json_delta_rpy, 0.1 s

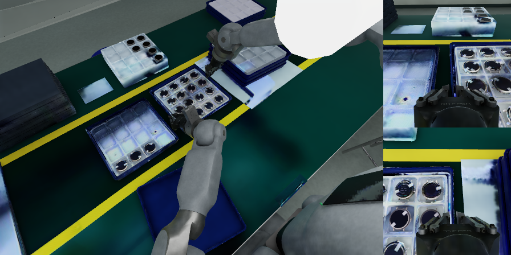R 721 -280 28, 34 0 -94, 1 -100 1, 14. L 636 6 28, 82 1 -57, 1 -100 0, 15. Camera 185 235 760, 41 -31 -86, -61 -79 0

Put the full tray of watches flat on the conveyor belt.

{"right": {"position": {"x": -0.1, "y": -0.1, "z": 4.5}, "grip": 0.15}, "left": {"position": {"x": -0.1, "y": -0.7, "z": 4.0}, "grip": 0.15}}
